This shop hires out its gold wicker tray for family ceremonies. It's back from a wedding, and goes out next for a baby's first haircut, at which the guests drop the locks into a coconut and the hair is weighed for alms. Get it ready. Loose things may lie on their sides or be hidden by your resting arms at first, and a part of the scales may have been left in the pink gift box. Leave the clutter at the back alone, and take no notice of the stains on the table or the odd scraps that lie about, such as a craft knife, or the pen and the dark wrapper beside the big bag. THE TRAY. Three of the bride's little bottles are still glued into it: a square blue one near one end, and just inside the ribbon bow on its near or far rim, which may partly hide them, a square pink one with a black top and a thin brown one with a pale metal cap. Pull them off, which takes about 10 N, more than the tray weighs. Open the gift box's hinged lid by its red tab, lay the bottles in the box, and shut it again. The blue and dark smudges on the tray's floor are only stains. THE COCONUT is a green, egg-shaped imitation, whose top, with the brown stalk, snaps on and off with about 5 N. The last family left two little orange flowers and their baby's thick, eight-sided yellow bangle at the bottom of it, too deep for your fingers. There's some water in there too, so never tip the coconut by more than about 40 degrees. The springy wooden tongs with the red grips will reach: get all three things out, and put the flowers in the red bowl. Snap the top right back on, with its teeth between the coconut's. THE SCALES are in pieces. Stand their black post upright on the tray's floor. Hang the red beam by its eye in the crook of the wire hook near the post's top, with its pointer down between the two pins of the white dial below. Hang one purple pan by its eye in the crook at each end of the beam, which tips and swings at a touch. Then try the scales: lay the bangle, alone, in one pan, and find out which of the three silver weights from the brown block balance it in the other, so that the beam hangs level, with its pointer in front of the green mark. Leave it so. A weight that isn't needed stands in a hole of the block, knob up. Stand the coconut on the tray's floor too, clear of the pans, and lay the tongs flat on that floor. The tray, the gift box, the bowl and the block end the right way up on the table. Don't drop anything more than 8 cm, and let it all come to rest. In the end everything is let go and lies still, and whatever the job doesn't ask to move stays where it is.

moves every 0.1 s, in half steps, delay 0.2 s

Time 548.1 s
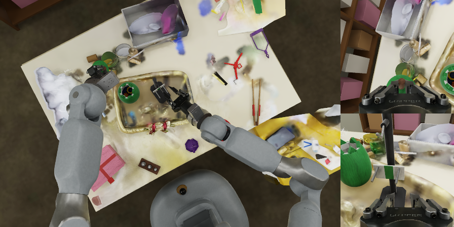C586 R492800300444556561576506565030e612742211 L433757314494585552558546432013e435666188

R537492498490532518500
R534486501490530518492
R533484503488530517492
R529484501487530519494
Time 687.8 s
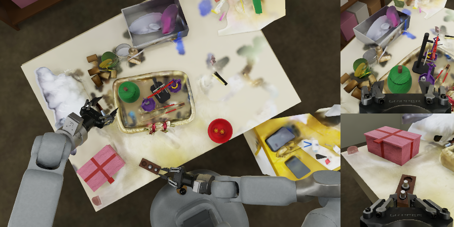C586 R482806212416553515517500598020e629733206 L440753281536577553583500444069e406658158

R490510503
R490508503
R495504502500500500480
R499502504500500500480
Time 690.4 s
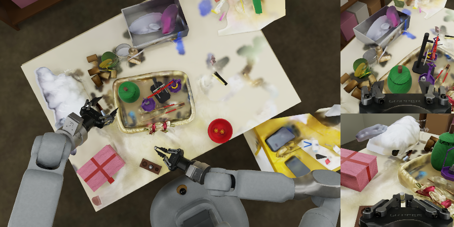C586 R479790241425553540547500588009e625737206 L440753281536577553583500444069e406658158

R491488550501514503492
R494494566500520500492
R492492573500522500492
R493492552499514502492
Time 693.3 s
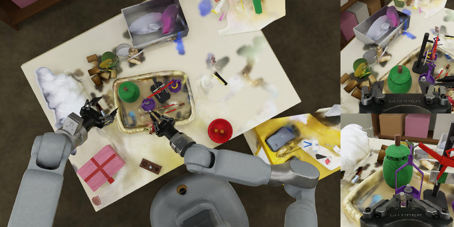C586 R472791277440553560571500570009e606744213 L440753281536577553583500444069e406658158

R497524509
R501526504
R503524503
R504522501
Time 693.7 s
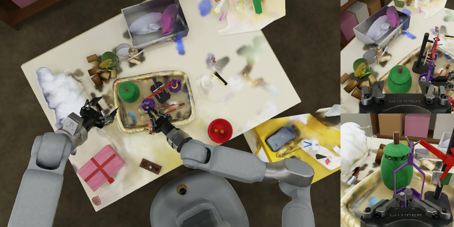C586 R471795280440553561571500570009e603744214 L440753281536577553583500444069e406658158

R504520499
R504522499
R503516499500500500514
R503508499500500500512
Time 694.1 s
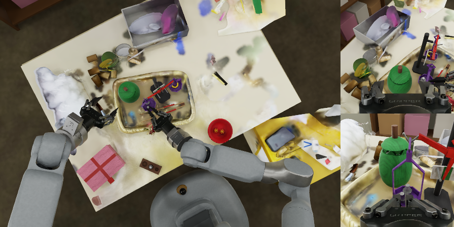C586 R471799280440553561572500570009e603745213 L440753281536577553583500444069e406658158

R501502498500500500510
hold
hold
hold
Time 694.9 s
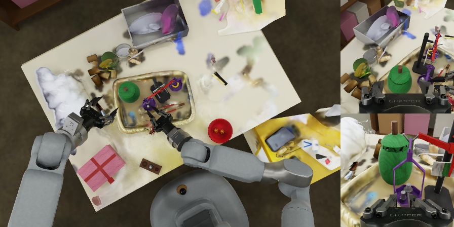C586 R472799279441553561572500570020e604745213 L440753281536577553583500444069e406658158

R522468480
R513480487
R506492496
R504498501
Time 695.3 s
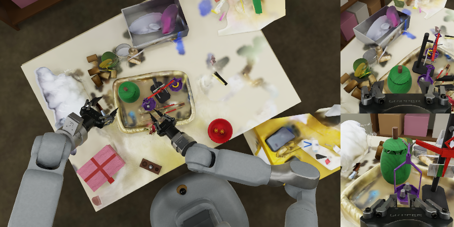C586 R475794275440553561571500570020e608744212 L440753281536577553583500444069e406658158

hold
hold
hold
hold
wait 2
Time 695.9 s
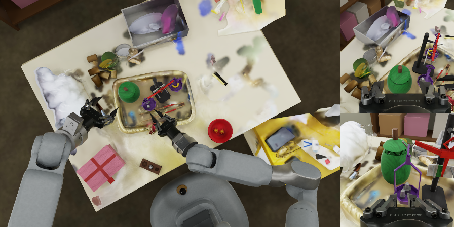C586 R476794275440553561571500570020e610742212 L440753281536577553583500444069e406658158

R531476496500500500540
R563452490500500500540
R576438488502500501539
R573438483500500500521
R573440483500500500509
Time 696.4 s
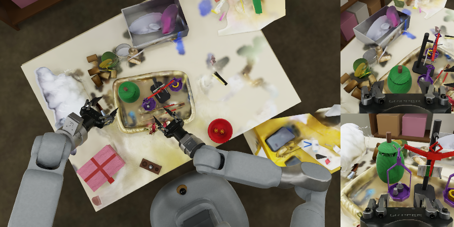C586 R486787274441553561572500570061e619737211 L440753281536577553583500444069e406658158

R572438487
R543464491
R512486496
R498500495
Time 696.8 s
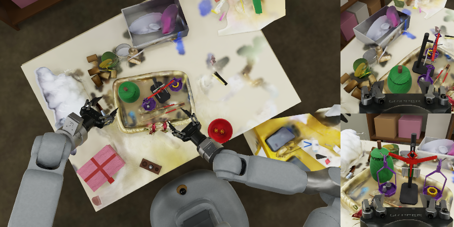C586 R500776272441553561572500569069e631728209 L440753281536577553583500444069e406658158

hold
hold
hold
hold
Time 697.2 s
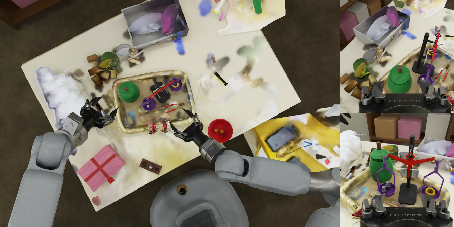C586 R500776271441553561572500570069e632727209 L440753281536577553583500444069e406658158

hold
hold
hold
hold
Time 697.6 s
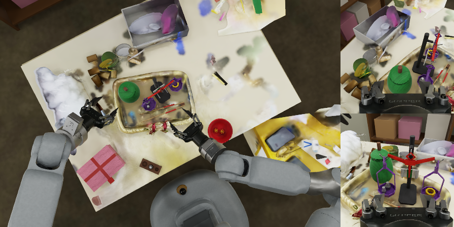C586 R500776271441553561572500569069e632727209 L440753281536577553583500444069e406658158

hold
hold
hold
hold
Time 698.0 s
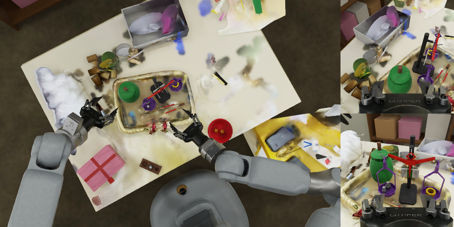C586 R499776271441553561572500570069e632727209 L440753281536577553583500444069e406658158

done
